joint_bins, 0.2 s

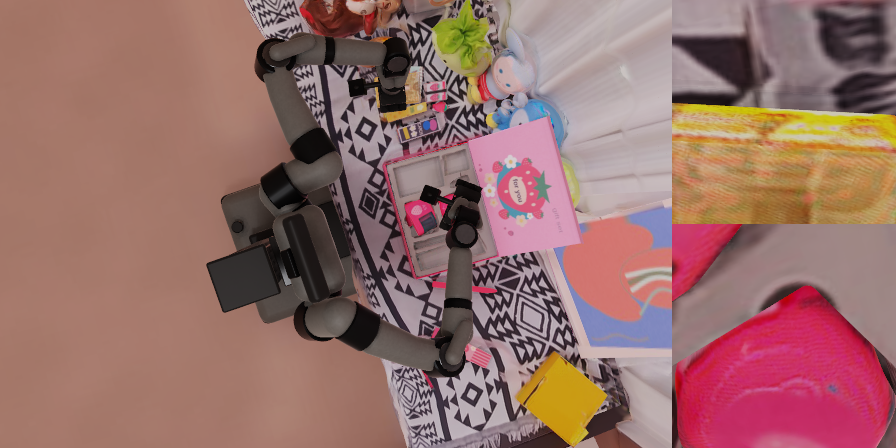R joints -65 38 -78 -109 -21 15 -72, 437 -31 72, 0 0 -100, 65 76 0, 88. L joints -13 81 -14 -120 -70 -76 -36, 373 326 43, 0 1 -100, 21 98 0, 88. Torso joints 534. Base. Camera 123 80 2000, 0 -2 -100, 94 -33 1

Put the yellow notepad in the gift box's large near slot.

129 127 127 129 127 128 129 253 131 125 129 129 124 128 130 250 128 128 128 128
